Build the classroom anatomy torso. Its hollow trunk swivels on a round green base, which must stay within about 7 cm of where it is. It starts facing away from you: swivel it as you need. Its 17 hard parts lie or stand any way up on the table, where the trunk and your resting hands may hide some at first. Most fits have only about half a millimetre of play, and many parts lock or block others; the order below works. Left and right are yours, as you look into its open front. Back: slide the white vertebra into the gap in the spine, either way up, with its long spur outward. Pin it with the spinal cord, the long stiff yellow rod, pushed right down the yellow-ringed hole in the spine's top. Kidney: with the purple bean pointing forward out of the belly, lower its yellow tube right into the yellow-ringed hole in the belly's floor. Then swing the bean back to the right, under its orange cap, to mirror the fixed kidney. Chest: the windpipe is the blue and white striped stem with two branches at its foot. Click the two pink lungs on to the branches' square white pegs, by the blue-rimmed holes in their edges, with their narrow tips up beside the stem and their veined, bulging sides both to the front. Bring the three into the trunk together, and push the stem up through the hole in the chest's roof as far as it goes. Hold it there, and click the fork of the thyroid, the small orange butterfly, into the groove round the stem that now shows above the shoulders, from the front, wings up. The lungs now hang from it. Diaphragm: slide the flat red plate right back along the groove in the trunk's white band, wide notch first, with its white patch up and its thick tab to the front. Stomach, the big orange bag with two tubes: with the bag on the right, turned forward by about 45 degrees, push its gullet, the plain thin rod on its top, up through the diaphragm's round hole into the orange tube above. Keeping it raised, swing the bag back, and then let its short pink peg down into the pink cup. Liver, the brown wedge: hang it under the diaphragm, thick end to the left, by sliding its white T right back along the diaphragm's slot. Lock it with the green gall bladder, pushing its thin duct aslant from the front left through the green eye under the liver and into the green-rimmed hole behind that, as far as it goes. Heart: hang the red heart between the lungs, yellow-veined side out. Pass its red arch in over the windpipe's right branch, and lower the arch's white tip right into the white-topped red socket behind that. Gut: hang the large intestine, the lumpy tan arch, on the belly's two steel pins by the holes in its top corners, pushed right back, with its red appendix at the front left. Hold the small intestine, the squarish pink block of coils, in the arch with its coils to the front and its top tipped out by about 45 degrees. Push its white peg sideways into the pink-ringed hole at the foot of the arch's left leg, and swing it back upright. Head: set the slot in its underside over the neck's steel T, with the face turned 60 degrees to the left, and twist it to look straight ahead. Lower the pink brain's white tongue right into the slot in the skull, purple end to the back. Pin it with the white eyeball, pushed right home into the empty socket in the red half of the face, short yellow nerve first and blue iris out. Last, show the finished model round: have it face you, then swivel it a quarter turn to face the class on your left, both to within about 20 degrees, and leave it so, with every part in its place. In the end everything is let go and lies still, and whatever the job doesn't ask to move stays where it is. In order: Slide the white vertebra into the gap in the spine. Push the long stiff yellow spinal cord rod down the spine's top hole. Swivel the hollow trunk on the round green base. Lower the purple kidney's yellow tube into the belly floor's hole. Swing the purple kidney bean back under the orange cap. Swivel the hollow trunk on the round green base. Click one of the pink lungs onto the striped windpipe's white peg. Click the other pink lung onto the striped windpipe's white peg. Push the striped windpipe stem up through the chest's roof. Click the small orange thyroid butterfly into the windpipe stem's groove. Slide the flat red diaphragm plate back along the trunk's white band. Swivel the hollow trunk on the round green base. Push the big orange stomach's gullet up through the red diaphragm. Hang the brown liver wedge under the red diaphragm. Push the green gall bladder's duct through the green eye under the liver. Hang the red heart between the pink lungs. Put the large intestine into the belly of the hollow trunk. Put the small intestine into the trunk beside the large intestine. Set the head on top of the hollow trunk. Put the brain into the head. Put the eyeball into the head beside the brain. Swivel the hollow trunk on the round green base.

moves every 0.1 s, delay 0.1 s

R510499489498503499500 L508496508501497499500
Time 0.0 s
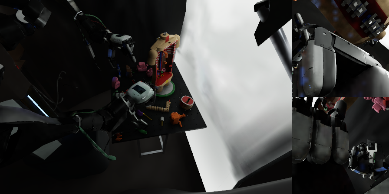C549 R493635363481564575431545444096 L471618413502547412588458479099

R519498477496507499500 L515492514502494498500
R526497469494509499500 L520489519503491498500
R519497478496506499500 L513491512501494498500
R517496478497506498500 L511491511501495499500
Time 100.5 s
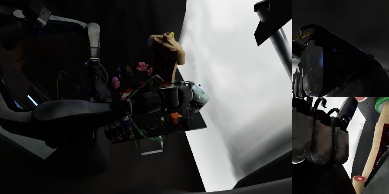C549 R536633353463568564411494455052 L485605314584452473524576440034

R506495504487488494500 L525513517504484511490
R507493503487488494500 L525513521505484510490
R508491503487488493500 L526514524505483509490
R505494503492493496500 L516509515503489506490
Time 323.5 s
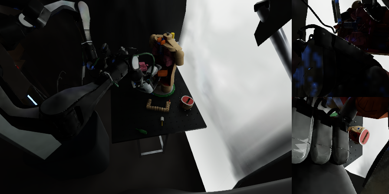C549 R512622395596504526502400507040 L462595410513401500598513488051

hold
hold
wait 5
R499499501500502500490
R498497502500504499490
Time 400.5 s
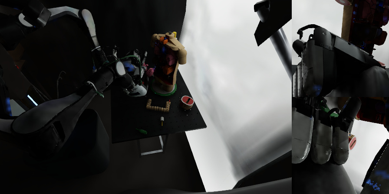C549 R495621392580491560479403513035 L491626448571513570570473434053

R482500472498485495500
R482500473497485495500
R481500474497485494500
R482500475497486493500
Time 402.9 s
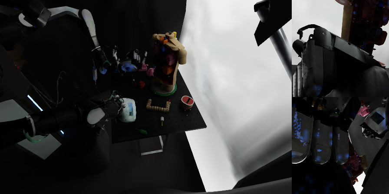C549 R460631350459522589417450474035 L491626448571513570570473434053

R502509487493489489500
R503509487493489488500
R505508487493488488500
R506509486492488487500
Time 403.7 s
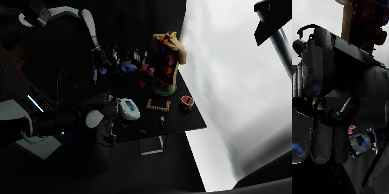C549 R465637340446556563416473452035 L491626448571513570570473434053

R511507492493490488500
R510507494494490488500
R511508495494490488500
R512508495494490488500
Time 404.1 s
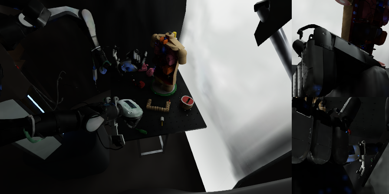C549 R470640336449573547421483441035 L491626448571513570570473434053

R513507496494490488500
R514506496493490488500
R514506497493490488500
R515507499493489487500
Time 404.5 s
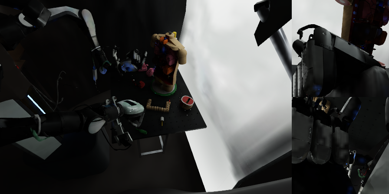C549 R476642334459585531428491431035 L491626448571513570570473434053

R515507500494489487500
R514506501494490487500
R514506502493490487500
R513507503494490488500
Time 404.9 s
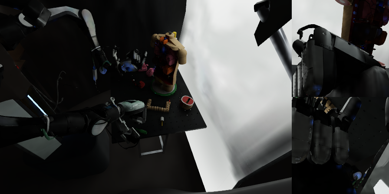C549 R483644333474595516439496421035 L491626448571513570570473434053

R507505503497494493500
R507505503497495494500
R509504503496494492500
R508505503496494492500
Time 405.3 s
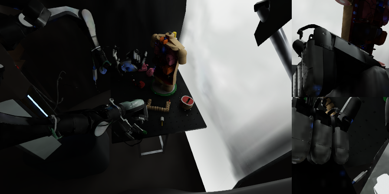C549 R487645334485599508447499415035 L491626448571513570570473434053

R503504502498496496500
R503504502499497496500
R505503502498496494500
R505504503497496494500
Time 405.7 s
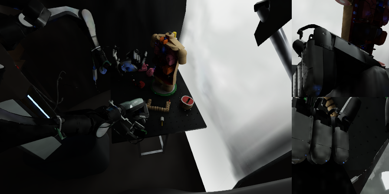C549 R490645335494600504452500412035 L491626448571513570570473434053

R505504504497496494500
R503504503498497496500
R500503501
R499502500
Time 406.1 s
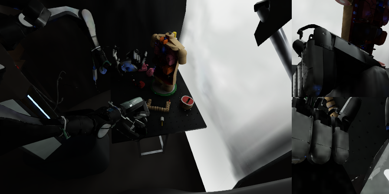C549 R491646337501600500457501410035 L491626448571513570570473434053

hold
hold
hold
R498516499
R496530499
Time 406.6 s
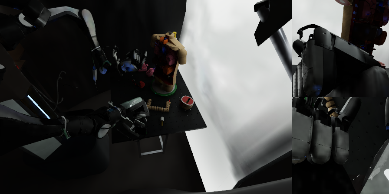C549 R492647337502600500457501410035 L491626448571513570570473434053

R494533500
R495527502
R499516502501500501486
R500509501501500501486
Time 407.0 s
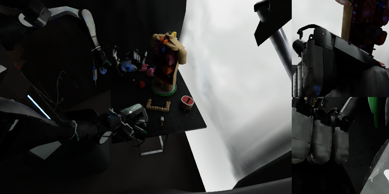C549 R490656336502600500457501410033 L491626448571513570570473434053

R499506500500500501471
R498505501499500501478
R498503501500500501490
R497503501500500502490
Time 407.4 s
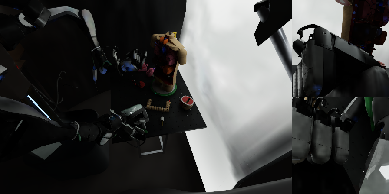C549 R491657336503600500457501410012 L491626448571513570570473434053

R497503501500500502490
R497497501
R498490501
R499472500
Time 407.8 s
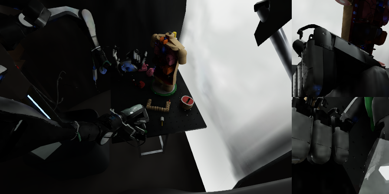C549 R491657336501600500457501410012 L491626448571513570570473434053

R501455499
R505463497500500496491
R506481494500501496491
R502495495
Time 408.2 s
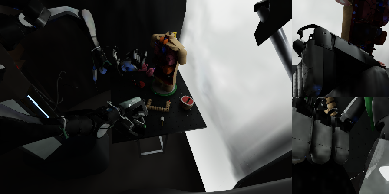C549 R490646337501600501457501410012 L491626448571513570570473434053

R501498499
R501498499
R501498499
R501498500
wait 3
R505493502505506501491 L497493488506499504476
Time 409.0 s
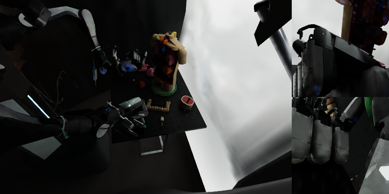C549 R490646337501600501457501410012 L491626448571513570570473434053

R509486504510512502491 L494486476512498509476
R511481505512514502491 L493484467513501512484
R511481505513514502491 L492484468513503512495
R509482504513513503491 L492487470513504512500
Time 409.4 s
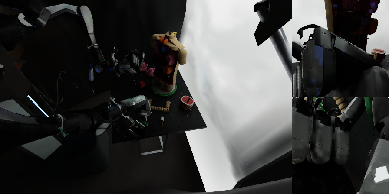C549 R493642338498599513444510418012 L489622438569507572573494432033

R509482504513513503491 L492488470513505511500
R508482504513513503491 L491490469513507510500
R507483504513513504491 L491492468513509510500
R506484503513513504491 L491494468513510509500
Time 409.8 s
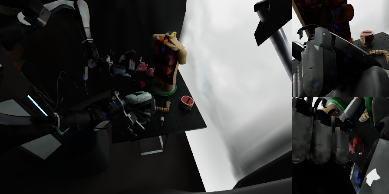C549 R496635340497595531429520433012 L486618426573502568567519428033

R505484503514513504491 L490495469513510509500
R504484503514512505491 L489497469512511508500
R504484503514512505491 L489499469511512508500
R503485503514512505491 L489500469511513507500
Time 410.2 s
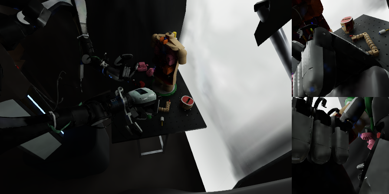C549 R497630341498587549417526451012 L482617413582498557552541425033

R502486504514511505491 L488501469511514507500
R501486504514511506491 L487502469510515506500
R501486504515511506491 L486503470509515506500
R500486504515511506491 L485504471508516506500
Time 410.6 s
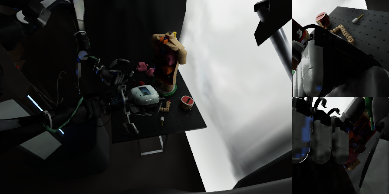C549 R498625342500576565408526470012 L477618400592497539533558425033

R500486504514510507491 L484505471507516506500
R499487505515510507491 L484504471506517505500
R498487506515510507491 L484504472504517505500
R496488506515509508491 L484503473503518504500
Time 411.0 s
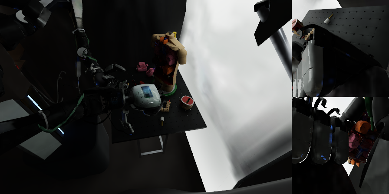C549 R497620344504561579403521488012 L471620388599500515511567427033

R496487507515508507491 L484502474501518503500
R496487506515508507491 L486499476499519503500
R496487507516508508491 L487497477498519502500
R495487508516507509491 L491491481495518500500
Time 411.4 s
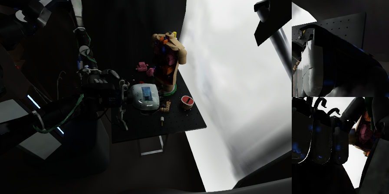C549 R496616347507545589401510503012 L464621377599505489488568428033

R494486508516507509491 L494487483492518499500
R493486509516506509491 L503482491487513501500
R493486510515506509491 L508477495486512499500
R492486510515506509491 L514472500484509497500
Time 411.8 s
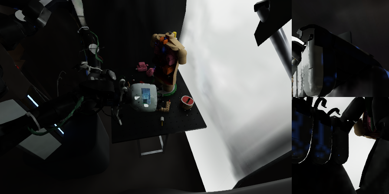C549 R493611351511525596401495513012 L461615371593499464472560425033

R492485511516505509491 L517468504483507494500
R495491506510503505491 L514481505490503497500
R496492505508502505491 L515482508491502496500
R493490507510502507491 L516476511488502494500
